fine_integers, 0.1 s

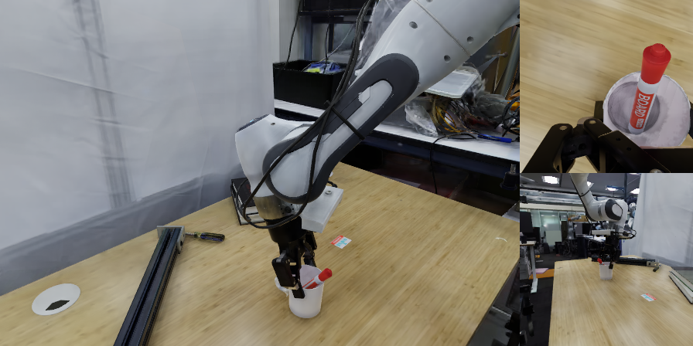R 556 150 67, -34 -7 -94, -19 98 0, 72. Camera 285 643 573, 56 -71 -42, -79 -62 -1
55620,15025,6697,2618,-27794,508,7222

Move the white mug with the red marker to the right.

54888,12723,10462,2593,-27793,496,3177
